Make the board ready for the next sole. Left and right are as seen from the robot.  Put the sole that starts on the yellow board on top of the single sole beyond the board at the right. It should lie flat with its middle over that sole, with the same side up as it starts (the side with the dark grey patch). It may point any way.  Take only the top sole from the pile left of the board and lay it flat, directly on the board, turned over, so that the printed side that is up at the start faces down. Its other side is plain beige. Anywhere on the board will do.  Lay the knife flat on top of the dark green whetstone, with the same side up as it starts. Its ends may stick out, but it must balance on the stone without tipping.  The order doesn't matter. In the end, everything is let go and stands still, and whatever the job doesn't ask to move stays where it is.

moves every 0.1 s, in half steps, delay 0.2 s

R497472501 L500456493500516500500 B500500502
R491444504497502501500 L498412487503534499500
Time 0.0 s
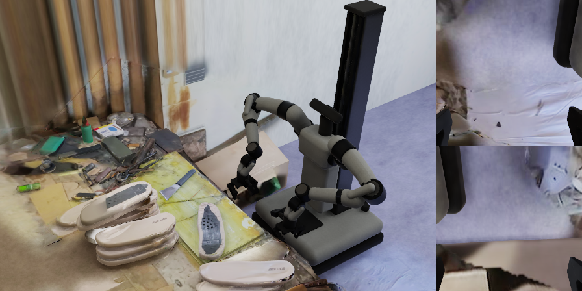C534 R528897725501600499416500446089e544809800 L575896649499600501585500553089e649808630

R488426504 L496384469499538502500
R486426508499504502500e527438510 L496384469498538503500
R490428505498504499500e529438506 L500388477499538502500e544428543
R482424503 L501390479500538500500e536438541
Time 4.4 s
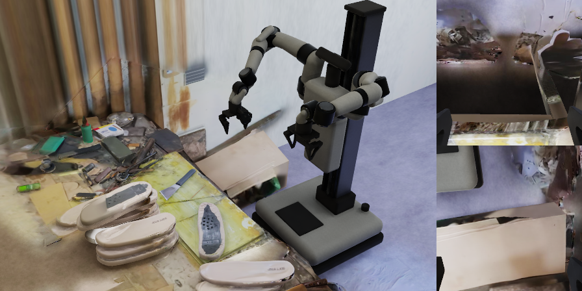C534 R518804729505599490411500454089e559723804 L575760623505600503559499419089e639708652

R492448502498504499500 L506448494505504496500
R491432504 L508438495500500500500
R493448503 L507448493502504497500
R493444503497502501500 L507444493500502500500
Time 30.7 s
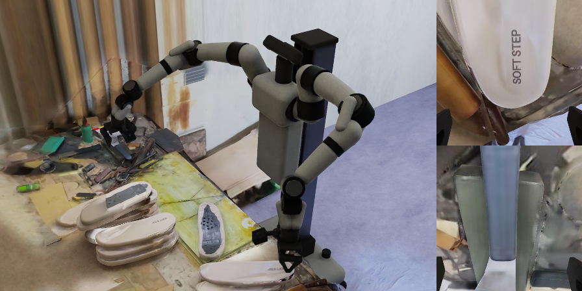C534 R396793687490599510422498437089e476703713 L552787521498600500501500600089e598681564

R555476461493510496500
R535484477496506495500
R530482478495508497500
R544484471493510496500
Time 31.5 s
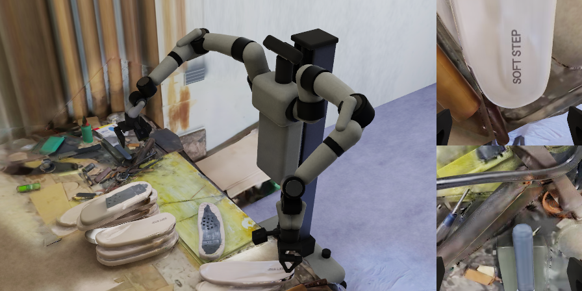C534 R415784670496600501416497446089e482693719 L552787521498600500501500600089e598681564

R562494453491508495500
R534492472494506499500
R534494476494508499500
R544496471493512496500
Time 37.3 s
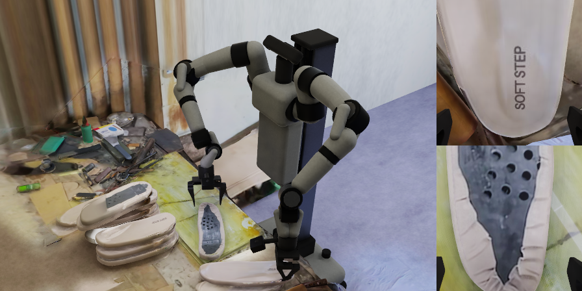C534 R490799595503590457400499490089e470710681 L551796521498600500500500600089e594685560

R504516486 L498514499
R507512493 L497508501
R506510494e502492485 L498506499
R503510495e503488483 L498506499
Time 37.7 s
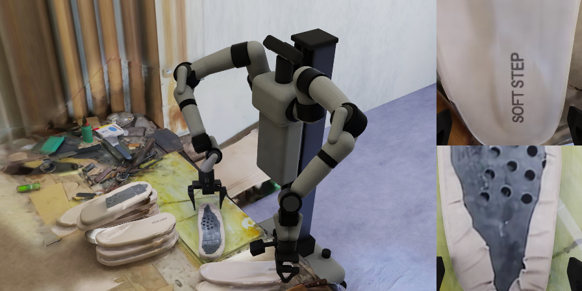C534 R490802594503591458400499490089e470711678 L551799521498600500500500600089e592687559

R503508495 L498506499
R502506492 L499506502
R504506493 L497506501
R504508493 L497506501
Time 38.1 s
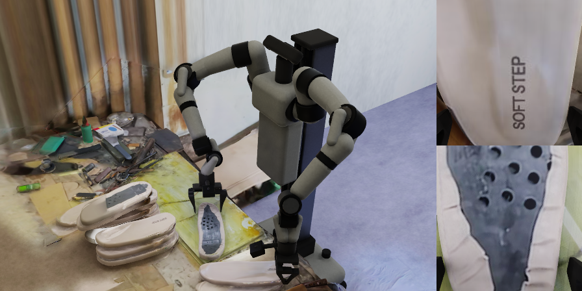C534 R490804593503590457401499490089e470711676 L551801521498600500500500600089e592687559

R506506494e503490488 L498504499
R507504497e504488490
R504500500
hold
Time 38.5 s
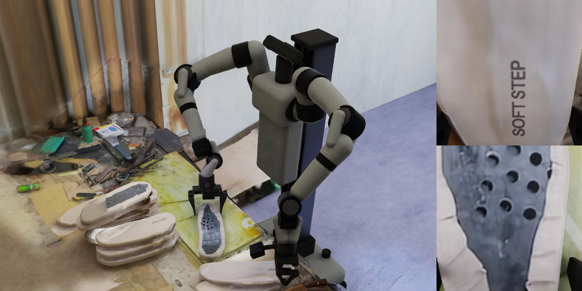C534 R490806592503590457400499490089e471711674 L551802521498600500500500600089e591688558

hold
hold
hold
hold
R500498500498502499460 L500500500500498500460
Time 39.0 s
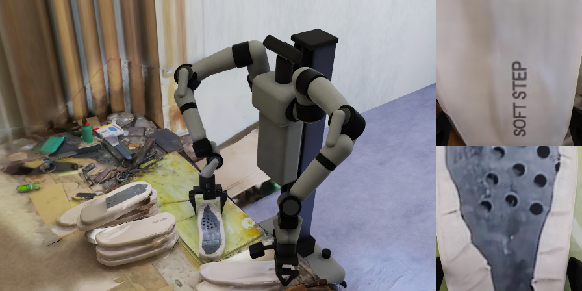C534 R491806592504590458401499490089e471710674 L551802521498600500500500600089e591688558

R498498499498502499460 L500500500500498500460
R500498500500500500460 L500498500500500500460
R500498500500500500460 L502498501500500500460
R499498502500500500460 L502498501500500500460
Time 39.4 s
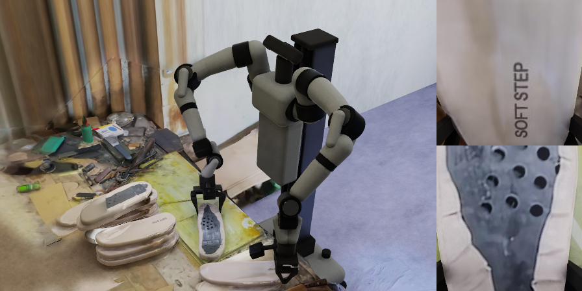C534 R491806592504590457401500490076e471710674 L551802521498600500499500600073e591688558

L502498501500500500460
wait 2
R499472506 L500480500
R497446512 L500462500
R489432538 L502444501
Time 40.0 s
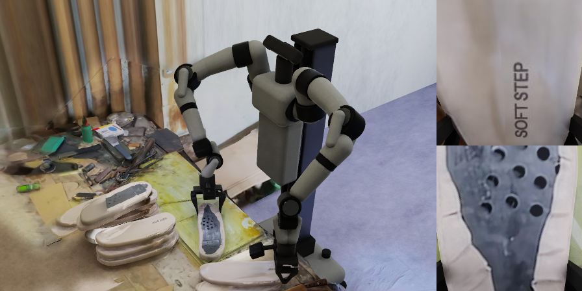C534 R491806592504590457401500490076e471709675 L551802521498600500499500600073e592688559

R478434562 L501434498
R473456578502508501490e516430569 L502438497
R472476579502510501490e521442562 L504446498
R479482572502510501490 L503452499
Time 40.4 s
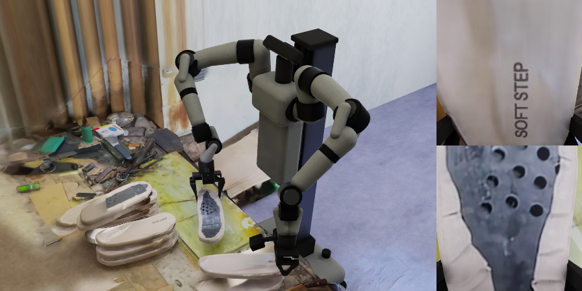C534 R489793599504590456401500490076e472699683 L550792521497600501499499600073e595684561

R477484568499510502490 L504472500
R477490568499510502490 L504488500
R479496576502512501490 L505498503
R485496547499508502490 L505498503
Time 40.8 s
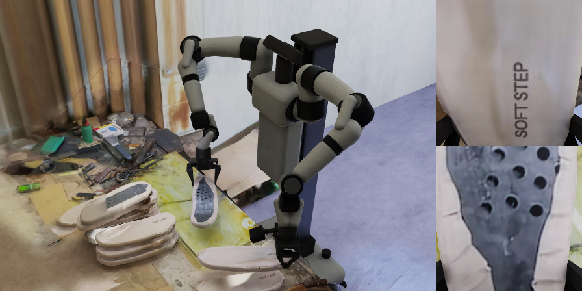C534 R486790614502590456400500496076e476691695 L550785521497600500499500600073e598681564

R486492543499506502490 L503498502
R486492557499508502490 L503498502
R480494575499512502490 L503498502
R484498549500508500490 L503498502
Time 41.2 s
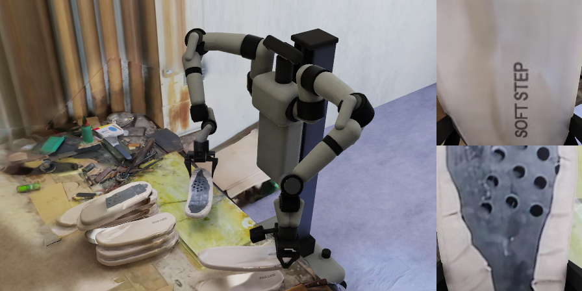C534 R483790625499590457400500502076e481688705 L550785521497600500499500600073e598681564

R484492544499508502490 L503498502
R486492557499508502490 L503498502
R481494577500512500490
R485494547499508502490
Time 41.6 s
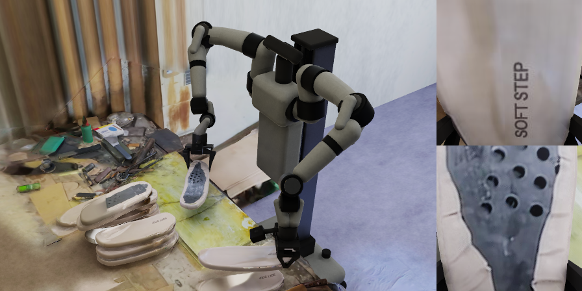C534 R480790636497590457400500507076e487684714 L550785521497600501499499600073e598681564

R485490540498506503490
R486492553499508502490
R482494576500512500490e565502563
R487496548500508500490e544508546
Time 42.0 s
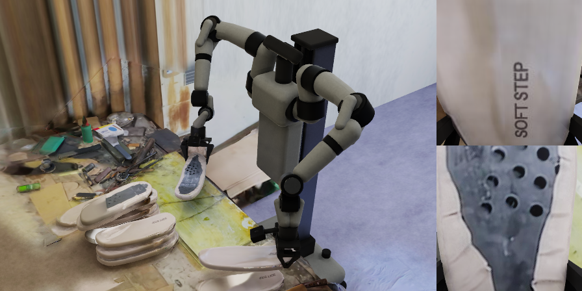C534 R478789647494590457401500513076e495682723 L551785521498600501499499600073e598681564

R481498547500514500490
R477500556501516498490
R463496569500518500490
R442496542501524503490
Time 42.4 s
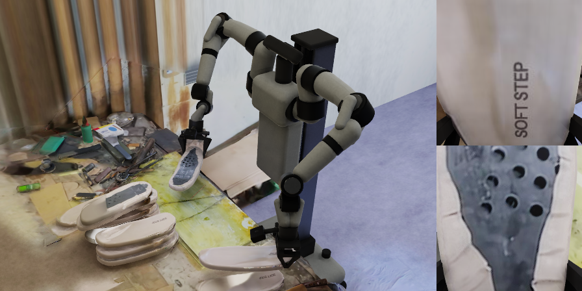C534 R474788658492590457402500520076e504682731 L551785521498600501499499600073e598681564

R430496511501528503490
R436494494501524503490
R450502481501520498490
R449506469503522499490
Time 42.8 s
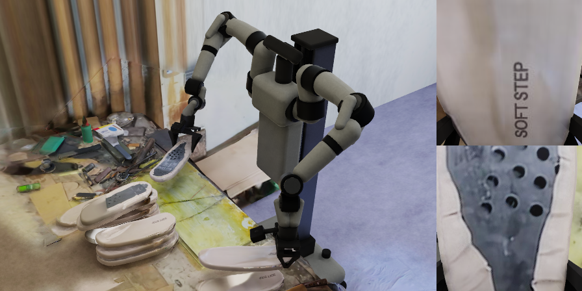C534 R462787664484589458407500536076e506682732 L550785521498600501499499600073e598681564

R443504456502520501490
R472506473503510499490e461518483
R471508478503512499490e464520483
R461510472504518498490
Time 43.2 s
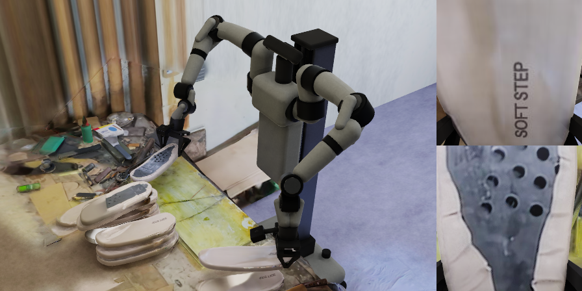C534 R451786657478589460413500549076e496684726 L551785521498600501499499600073e598681564

R448508459503520499490
R470502465502510501490
R471504471503510499490
R457506467503518499490
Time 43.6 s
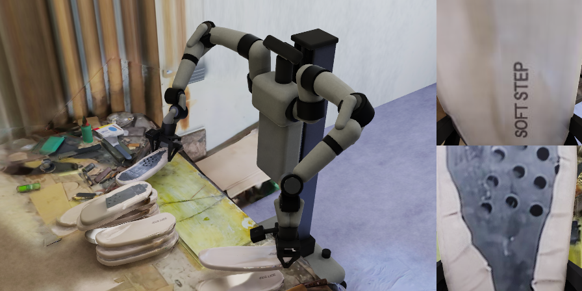C534 R442786650474589463418500558076e488688721 L551785521498600501499499600073e598681564

R444502454502520501490
R471504466500510500490
R471504471503510499490e478502456
R459508468503514499490e473502444
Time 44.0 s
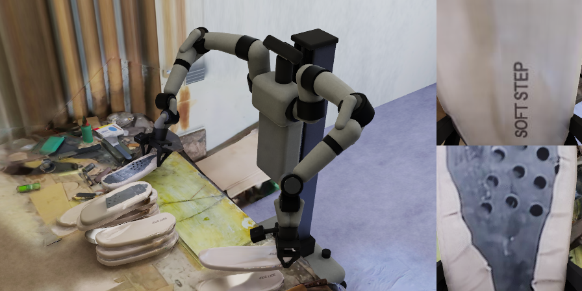C534 R433786642471589466425500566076e482691714 L551785521498600501499499600073e598681564

R441496447502514504490
R463488456500508504490
R468496464502506501490
R461506464503506499490e483502440
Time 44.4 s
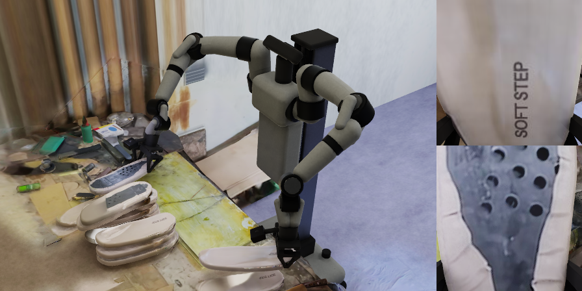C534 R425787635469590469431501572076e477693704 L551785521498600501499499600073e598681564

R448506454502506501490e481506427
R474498458
R474498458
R460502454
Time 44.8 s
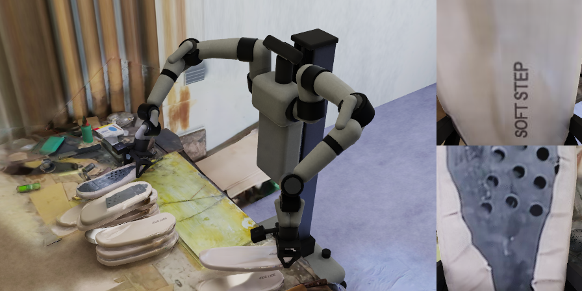C534 R417788629467590472434499576076e474695693 L551785521498600501499499600073e598681564

R447502444e491516419
R481510462e500504439
R486522466
R471524459
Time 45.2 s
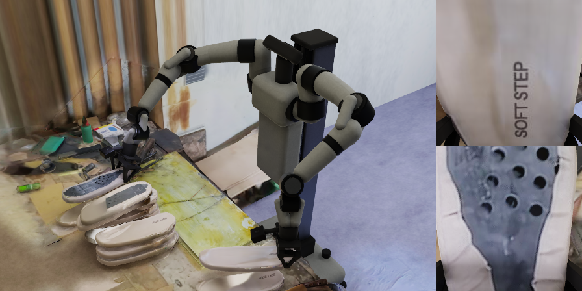C534 R408788620466589471435500576076e472697682 L551785521498600501499499600073e598681564

R468528461
R496526476
R504530486
R500532493
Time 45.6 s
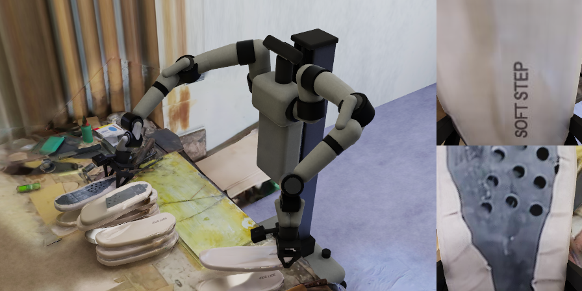C534 R402791614466589471435500576076e471702672 L551785521498600501499499600073e598681564

R496530495e504516470
R501528491e506514471
R504518490
R501510491
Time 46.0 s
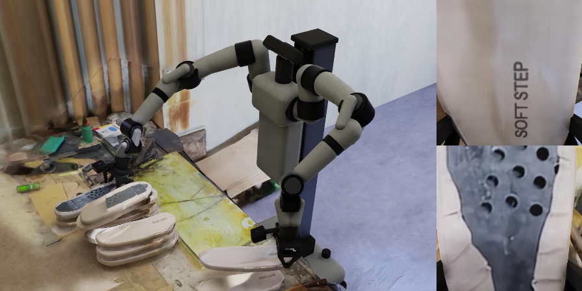C534 R402797613467590472434500575076e472705668 L551785521498600501499499600073e598681564

R500510496
R498512499
R500514500
R501514498
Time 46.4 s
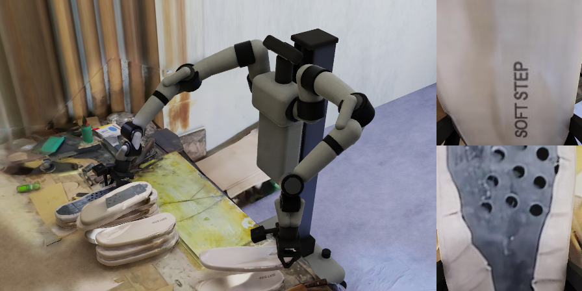C534 R401799612467590471434500575076e472707666 L551785521498600501499499600073e598681564

R501512498
R501508498
R501504498
hold
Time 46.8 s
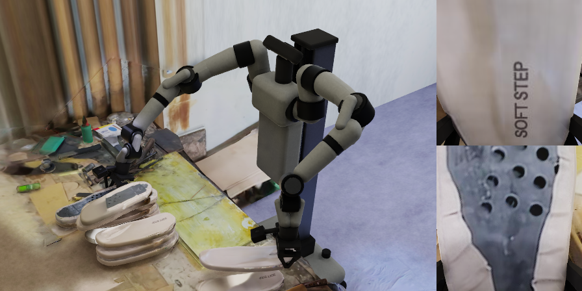C534 R402801612467590471434500575076e472708665 L551785521498600501499499600073e598681564

hold
hold
R500500500502500501514 L487480520509500505490
R500500500500502500514 L475460541516500512490
R500500500500502500513 L477464533514500511490
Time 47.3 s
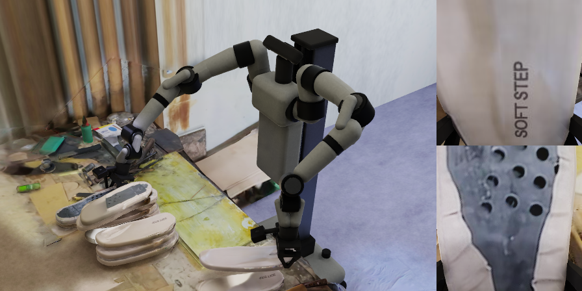C534 R402802611467590471434500575076e472709665 L551785522497600502499498600073e599681565

R510478511 L476464535515500514490
R518456520 L470462549520500517490
R521444539 L467464550520500517490
R518442555 L468474541517500515490
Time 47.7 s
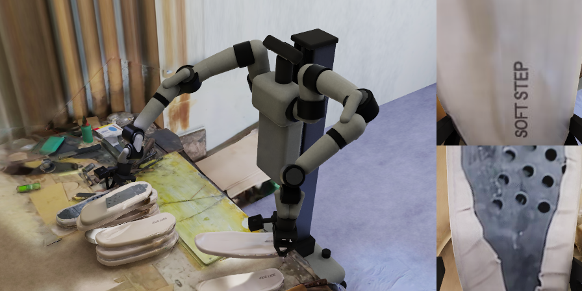C534 R405800610469590470433502575088e472707667 L547778530490599513500487599073e602679567

R522454560 L472484537515500514490
R529456556500502500500 L473488535515500514490
R535452550496500500500e520440559 L473488535515500514490
R537452551494500499500 L472490537515500514490
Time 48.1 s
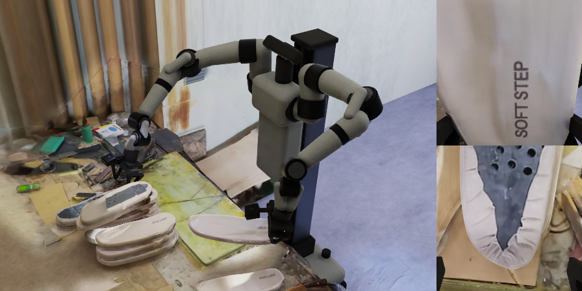C534 R411791617469590469433502574088e473696679 L542774538481595525501475597073e605678569

R520464536 L480494525511500509490
R527462514483496494500 L477496530514500511490
R542452497471490489500 L470496545518500516490
R531464507481494493500 L477498537514500511490
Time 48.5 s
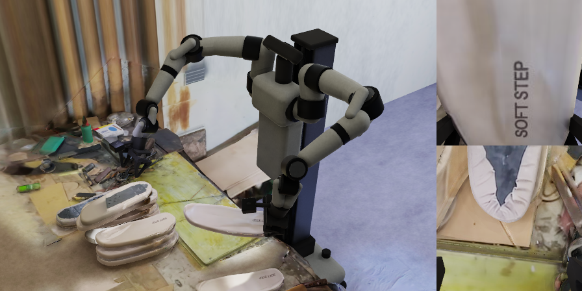C534 R417783624470588464432506573088e476687689 L537772544474591533504467594073e606678570

R520464503480494495500 L478498540516500512490
R533460488471490489500 L470498549523500516490
R541454483468488487500 L465498561526500519490
R536452484467488489500 L466498559524500517490
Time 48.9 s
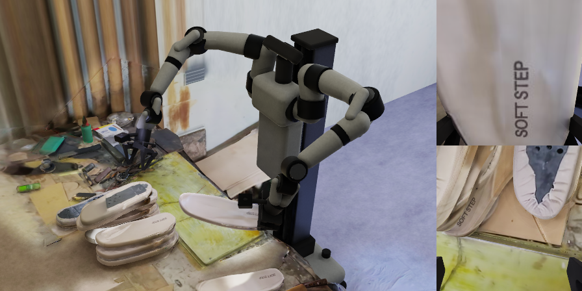C534 R425775621479582447428524565088e480683697 L532772552466584542507457590073e606679569

R535452482465488488500e513502548 L466498559524500517490
R535450482465488488500e512506545 L469498558524500517490
R537458485466488486500 L468500560526500519490
R541468490469488486500 L468500563526500519490
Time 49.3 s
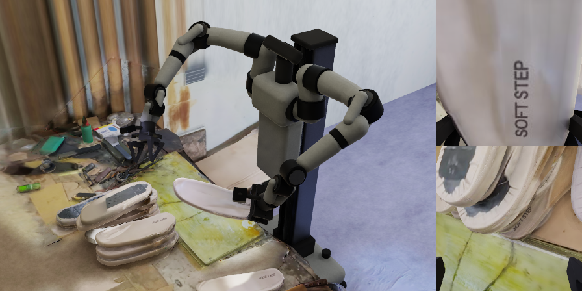C534 R432764615492566426425545548088e483682705 L525771563456571555514445582073e606680568

R541462483468488487500 L469500561526500516490
R540458480466488486500 L467498562526502516490
R539456479466488486500 L465496561526502519490
R539458482466488486500 L466498563526500519490
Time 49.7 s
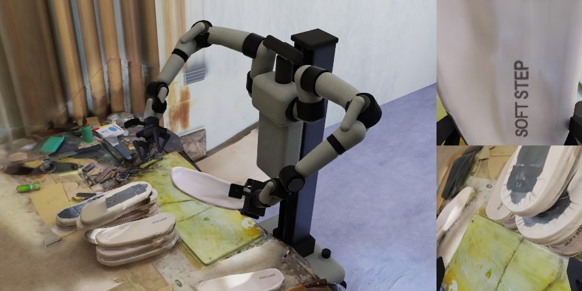C534 R441755611505547412426561528088e485683710 L518771574448555566522434572073e603683565

R539458479466488486500 L470500564526500516490
R539460479465488485500 L468498563526500516490
R537466478466488483500e486530510 L467498562526500519490
R535474477467488485500e482536506 L468498563527502517490e473542472
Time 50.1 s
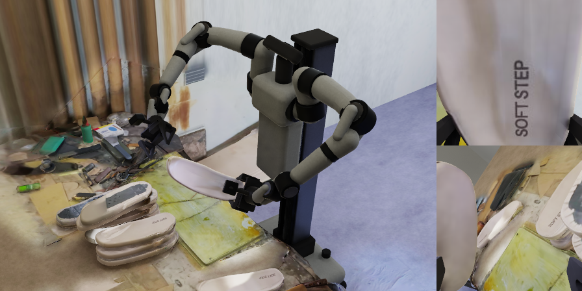C534 R449746606518523404429571503088e484685713 L511770585442536573531427561073e599686561

R529488480469488486500 L472498558524502515490e475542473
R527500484475488487500 L475498548520500513490
R523504481481490488500 L483502539518500509490
R510498487489496495500 L488496523512500507490
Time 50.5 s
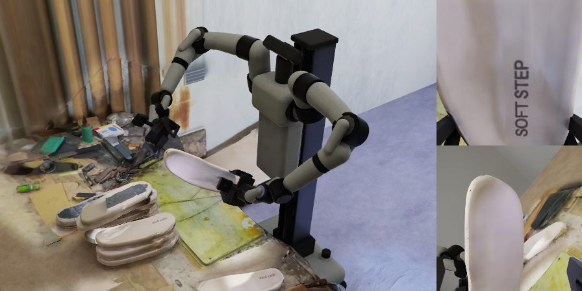C534 R455740601528497404437575480088e481691713 L505770596440517578540422548073e594693557

R508500491491498495500 L490498520509500505490
R508500491490496494500 L487496518507498507490
R512502488490496494500 L487496520510500506490
R508502491491498495500 L489496517509500505490
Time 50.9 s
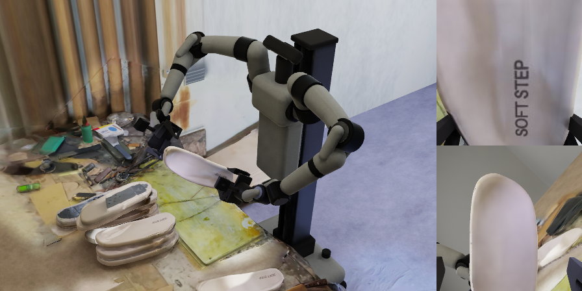C534 R458739599532487406440575470088e479695711 L503770601440509579544421543073e591697555

R507500493493498496500e493522500 L490496513506500506490
R504500493493498496500e492522502 L490496508506498506490
R507506497496498495500 L489496510507498504490
R508510498496496495500 L489496510505498503490
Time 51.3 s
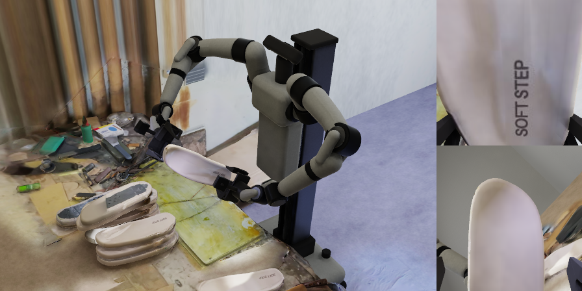C534 R458738596533480408442573464088e477698710 L502770604440504580547421539073e589699554

R509504496495496497500 L490496508505500503490
R507506497 L492498505
R503502499 L496496502
L496496500
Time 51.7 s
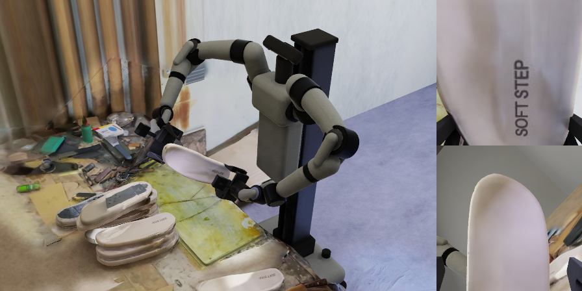C534 R460739596534476409445574460088e476701709 L501770606440501580548420537073e588701553

L497498498
L497498498
L497496498
L497496498
L497496498
L497498498
L497498498
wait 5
R503490476
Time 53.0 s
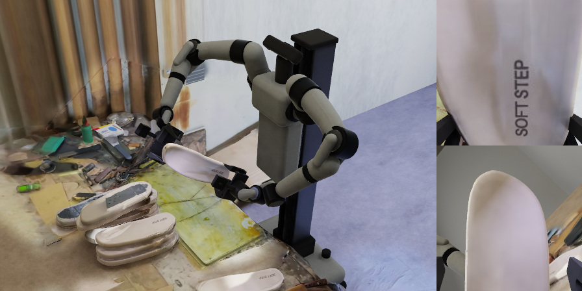C534 R460739596534476409445574460088e476701709 L500769606440500580548420536072e587701553

R506480457
R506478448499500502500
R503488469
R500492477
R501492475
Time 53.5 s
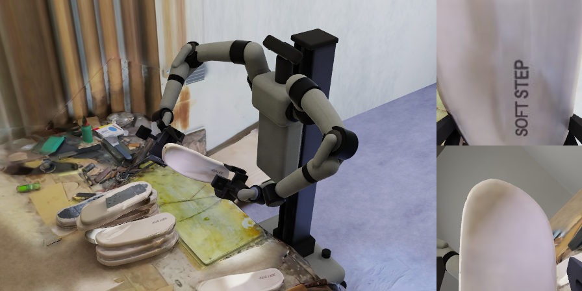C534 R462737589536475410446573458088e474702706 L500769606440499580549420536072e587702553

R505490473e494514494
R502490478e495514497
R506500487
R508510491
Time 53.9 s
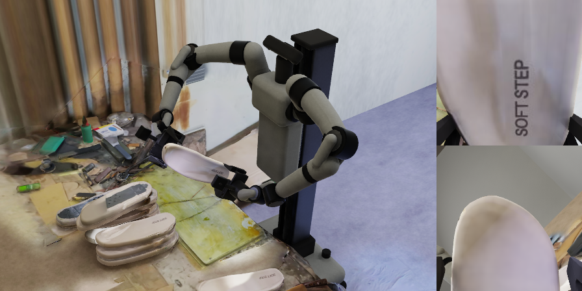C534 R462734584535475410444572458088e473703704 L500769606440499580549420536072e587702553

R509506489
R510502487
R507502488
R507500488
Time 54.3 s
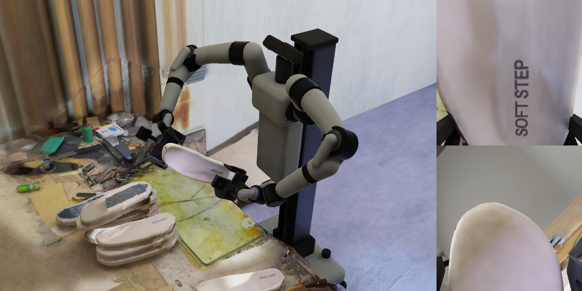C534 R463734583535475410445572459088e472705703 L500769606440499580549420536072e587702553

R504502490
R500502496e498510503
R499502497e500508504
hold
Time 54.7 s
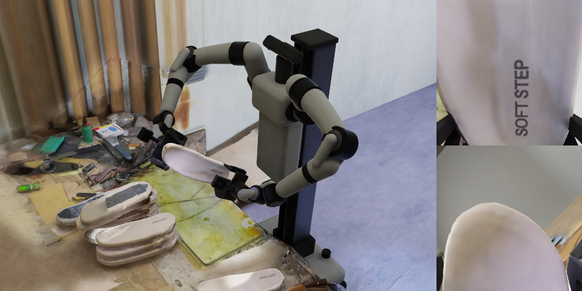C534 R464734581535475410445572458088e472705702 L500769606440499580549420536072e587702553

R497502501
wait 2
R497502501
R497502501
R496500502
